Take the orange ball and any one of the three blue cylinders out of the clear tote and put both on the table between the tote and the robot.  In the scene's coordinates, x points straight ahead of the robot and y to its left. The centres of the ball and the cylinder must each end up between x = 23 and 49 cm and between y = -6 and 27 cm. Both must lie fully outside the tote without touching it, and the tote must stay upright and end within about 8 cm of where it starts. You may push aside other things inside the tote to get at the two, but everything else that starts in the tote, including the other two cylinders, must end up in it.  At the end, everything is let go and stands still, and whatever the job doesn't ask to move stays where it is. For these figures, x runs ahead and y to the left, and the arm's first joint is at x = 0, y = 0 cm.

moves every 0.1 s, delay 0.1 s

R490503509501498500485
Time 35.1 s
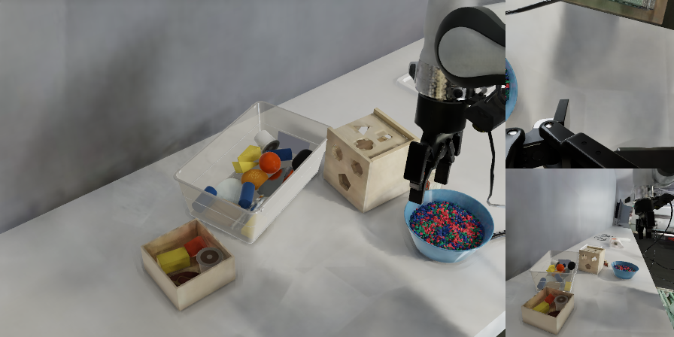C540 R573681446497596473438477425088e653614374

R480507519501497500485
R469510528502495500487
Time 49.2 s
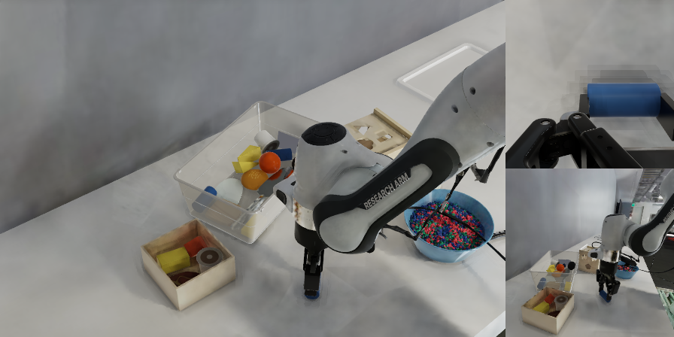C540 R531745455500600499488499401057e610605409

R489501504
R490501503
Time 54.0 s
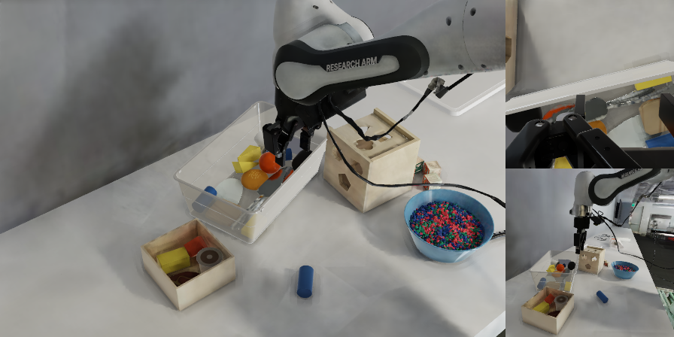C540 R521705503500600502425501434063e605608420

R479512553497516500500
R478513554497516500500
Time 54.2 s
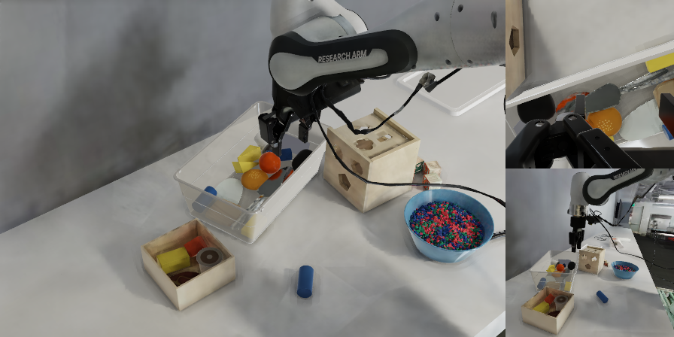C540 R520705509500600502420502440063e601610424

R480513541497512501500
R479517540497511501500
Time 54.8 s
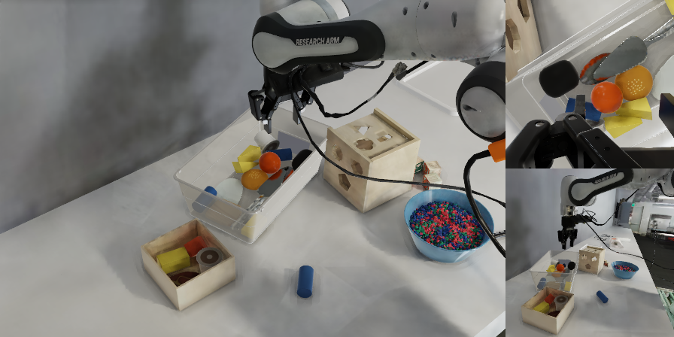C540 R517706528502600503410503457063e592618435

R481537528496503502500
R482540524496502502500
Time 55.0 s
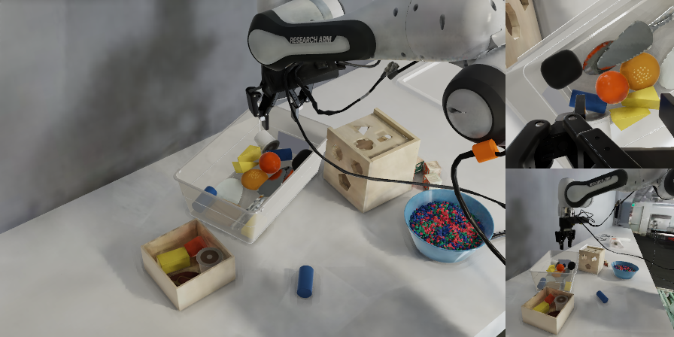C540 R516709532502600503409503460063e590621438

R483539522497502503500
R484532517497502503500
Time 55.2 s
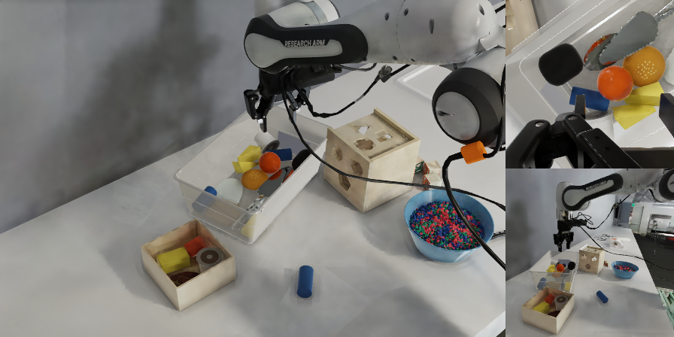C540 R516713535503600502408504461063e587624441

R485529513497501504500
R486527510498500504500
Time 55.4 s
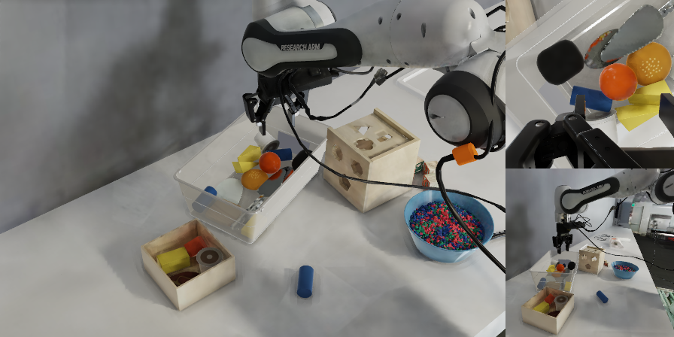C540 R515716537504600502408504461063e586626443

R487526508498500504500
R487526507498500504500
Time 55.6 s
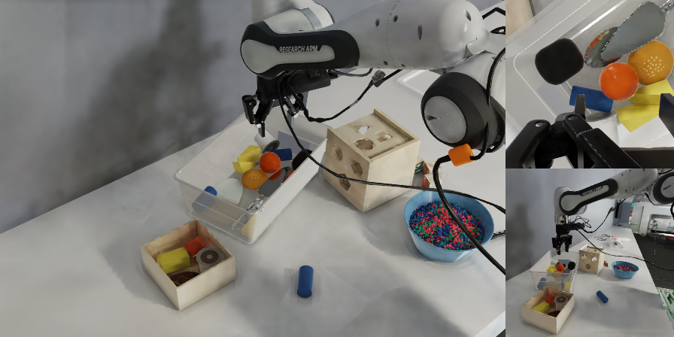C540 R515718537504600501408504462063e585627444

R486526508499500504500
R486526508499500505500
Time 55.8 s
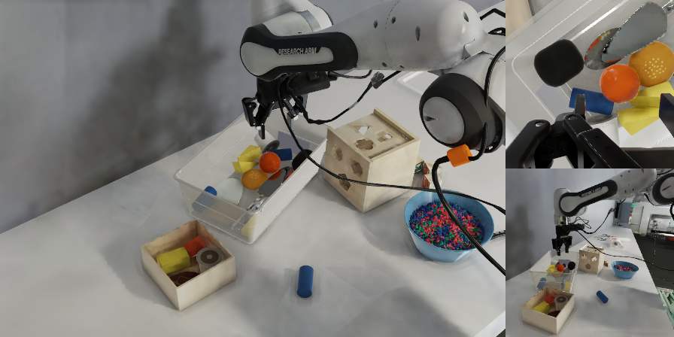C540 R515719537504600501408504462063e585628444

R487526508499500505500
R487525507499500505500
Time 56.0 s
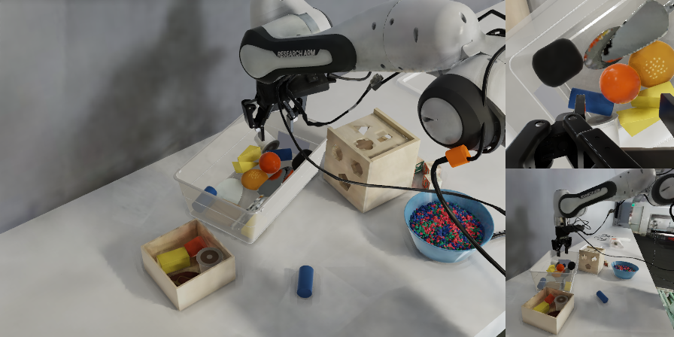C540 R515721538504600501408504462063e585629445

R488522506499500504500
R488519506499500504500
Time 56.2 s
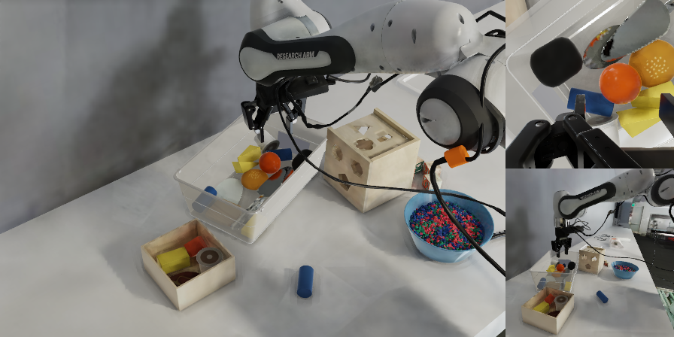C540 R514722538504600501408504462063e584629445

R488517505499500504500
R488516506499500505500
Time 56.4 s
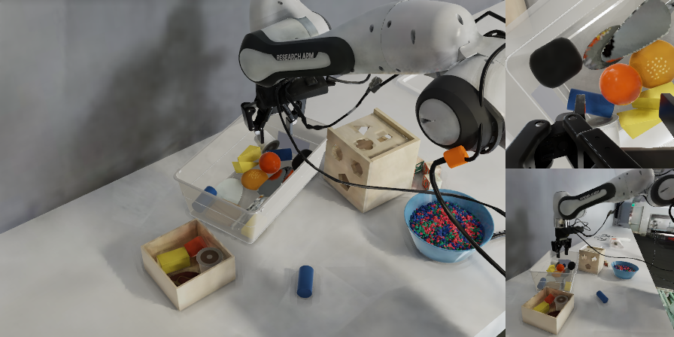C540 R515722538504600501408504462063e584629445

R488516506499500505500
R491515505499500504500
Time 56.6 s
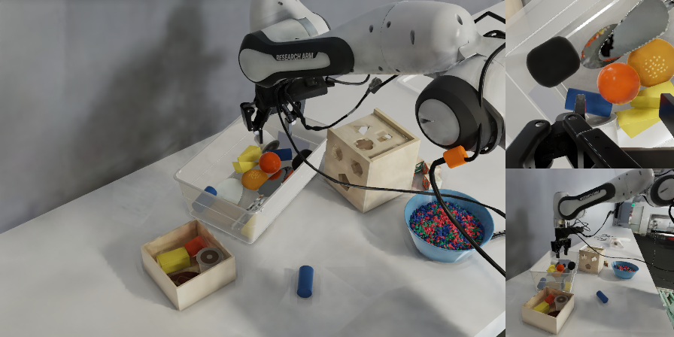C540 R513723538503600501407503462063e584630446

R494511504
R496505503
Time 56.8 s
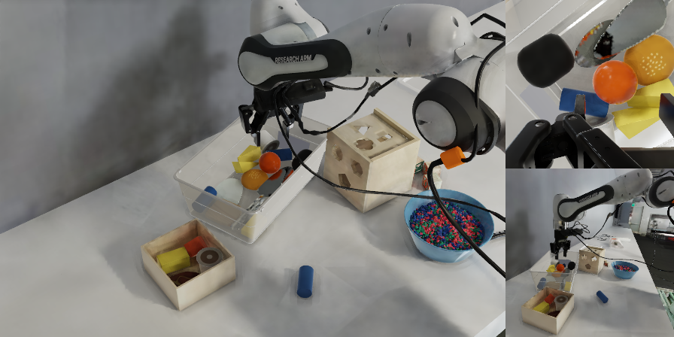C540 R512726539501600500407501463063e583631446

R498500501
R499497500
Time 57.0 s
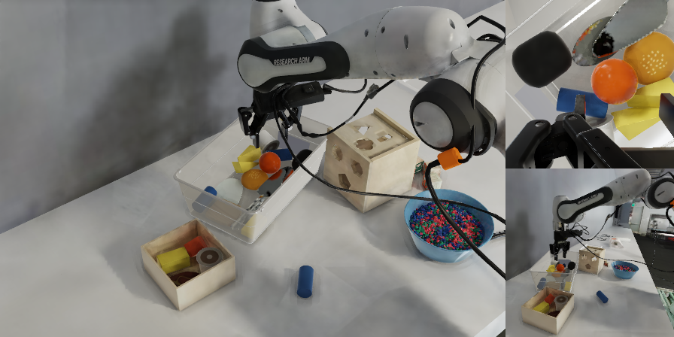C540 R512727540500600500407500463063e583632447

R500497499
R500498498
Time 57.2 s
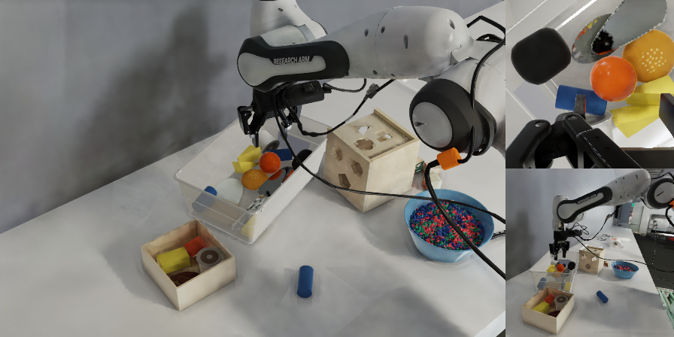C540 R511727540500600500407500462063e583632447

R501499497
R501500497
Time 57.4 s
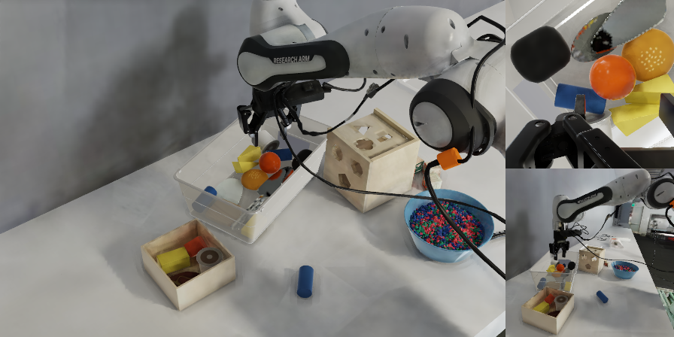C540 R511727540500600500408500462063e583632447

R502500497
R502500498
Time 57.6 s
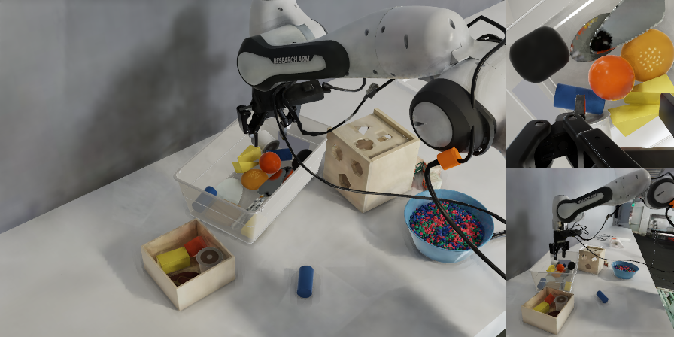C540 R511727540499600500408500462063e583632447

R502500498
R502500498
R503512496499498499500
R504523495499496499500
R504526495500496499500
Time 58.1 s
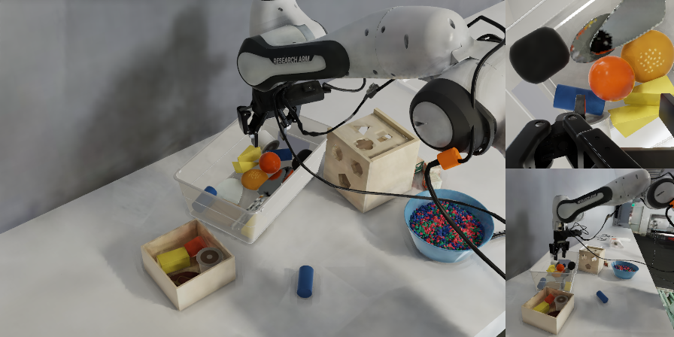C540 R511727539500600500408500461063e583632447

R503528498501496500500
R501526500
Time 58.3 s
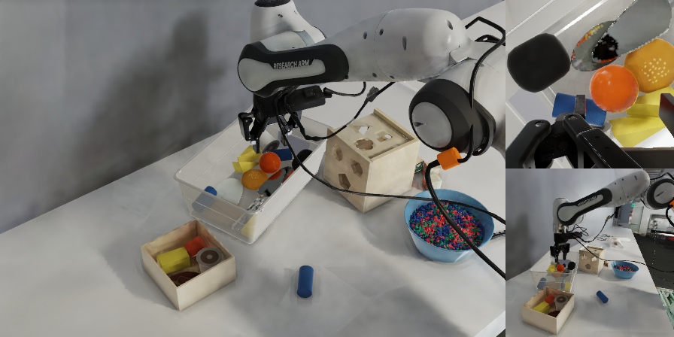C540 R512731538500600499409500459063e583632448

R501523501
R500520502
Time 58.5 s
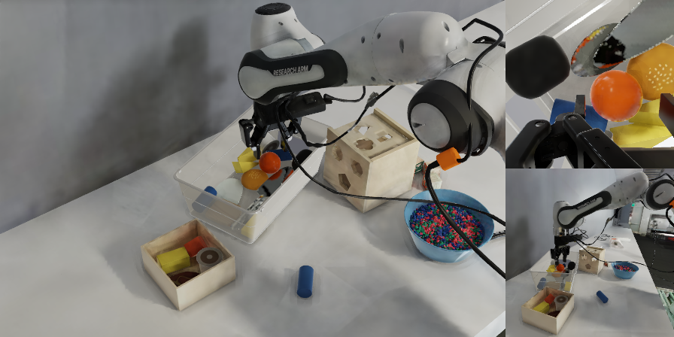C540 R512735538500600499409500458063e582633448

R500515502
R500513502
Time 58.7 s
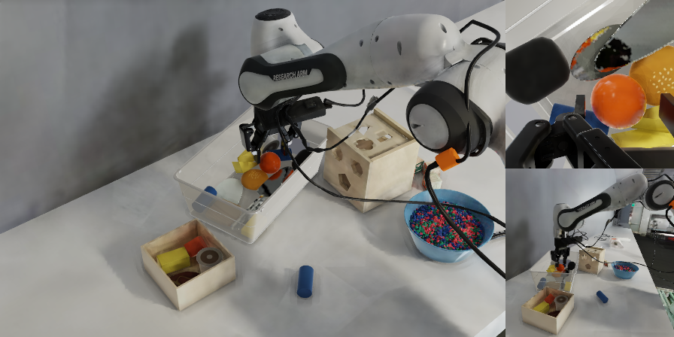C540 R512737538501600499409500458063e582634448

R499512502
R499513502
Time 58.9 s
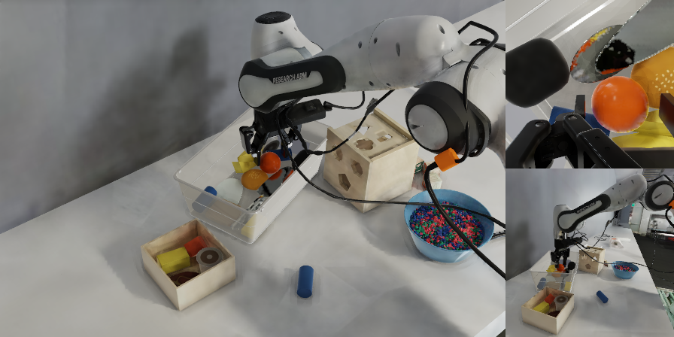C540 R512739538501600499409500457063e582634449

R499514502
R499512503
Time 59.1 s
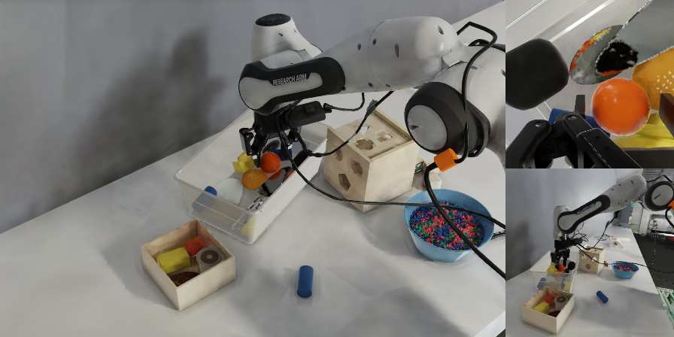C540 R512740538501600499410500457063e582634449

R499509503
R499506503
